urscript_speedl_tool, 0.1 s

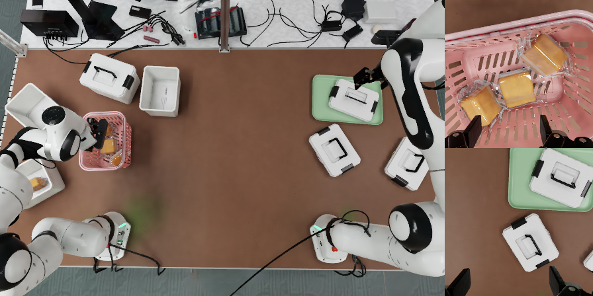R 517 825 381, 1 100 -7, 100 -1 -1, 89. L -568 1111 262, -9 100 0, -13 -1 -99, 70. Camera 1302, 0 98 19, 100 0 0

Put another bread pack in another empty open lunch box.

speedl(in_tool([0.000, 0.000, 0.000, 0.00, 0.00, 0.00]), a=5) # right
rq_move(0) # right
speedl(in_tool([0.013, 0.000, 0.136, -0.06, 0.00, -0.55]), a=5) # left
rq_move(21) # left
